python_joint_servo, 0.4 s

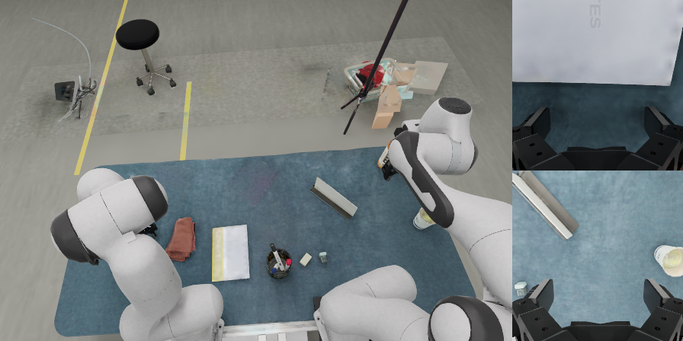R joints 18 -37 -40 -139 -24 108 -55, 351 -449 335, 0 0 -100, 2 -100 0, 81. L joints 10 16 22 -148 -10 151 -33, 312 471 13, -19 -9 -98, 49 -87 -1, 85. Camera -108 28 1192, 52 -2 -85, -7 -100 -2
right.servo_j([0.307, -0.640, -0.700, -2.420, -0.418, 1.877, -0.955])
right.gripper.move(0.081)
left.servo_j([0.182, 0.287, 0.380, -2.585, -0.175, 2.634, -0.578])
left.gripper.move(0.085)

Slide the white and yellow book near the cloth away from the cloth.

left.servo_j([0.216, 0.293, 0.348, -2.570, -0.194, 2.659, -0.558])
